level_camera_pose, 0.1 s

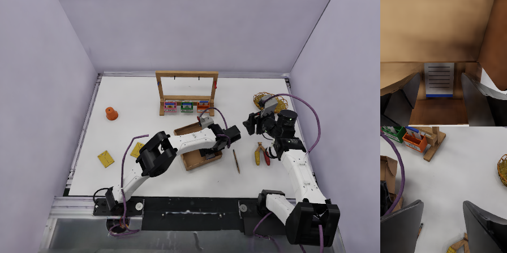R 268 773 476, -40 42 82, 90 0 43, 56. L 94 942 416, -17 87 47, 93 -2 36, 63. Camera 974, 1 87 50, 100 -1 0
R567693369460542582590500543056 L523735354483587547593498536063

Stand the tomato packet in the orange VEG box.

R567693369460542582590500543057 L523738354482587546593500536062
